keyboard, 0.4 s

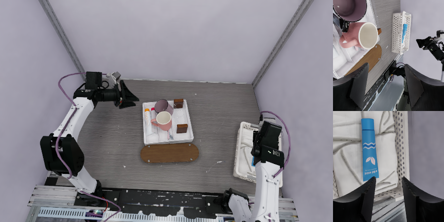R 445 755 284, 57 68 45, 82 -46 -34, 37. L -147 693 498, 86 40 33, 45 -88 -11, 54. Camera 942, 0 84 54, 100 0 0

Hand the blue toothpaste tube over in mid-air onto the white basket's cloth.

esc
